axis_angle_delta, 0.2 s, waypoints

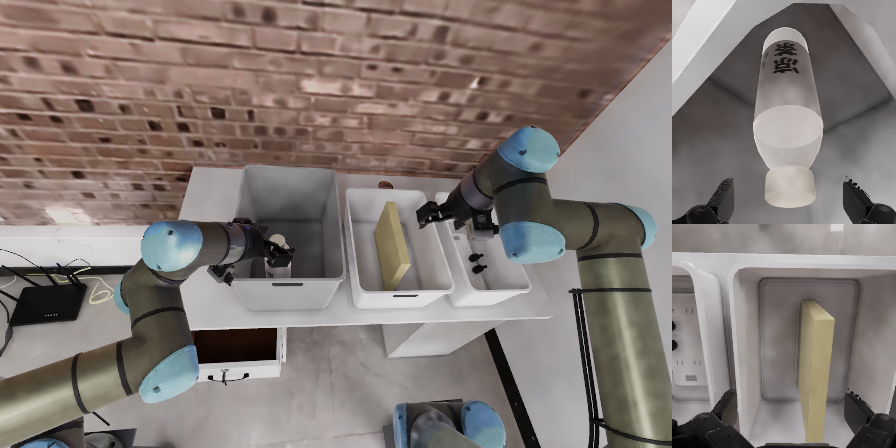R 406 -365 295, 25 0 -97, 1 100 0, 87. L 406 16 226, 49 -50 -71, 72 70 0, 86. Camera 0 -4 850, 58 -16 -80, -9 -99 13

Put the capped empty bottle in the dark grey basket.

right position: 0.0 0.0 0.0; gripper: 8.7
left position: 0.0 0.0 1.7; rotation: -0.92 -0.21 -0.32 0.1; gripper: 8.8
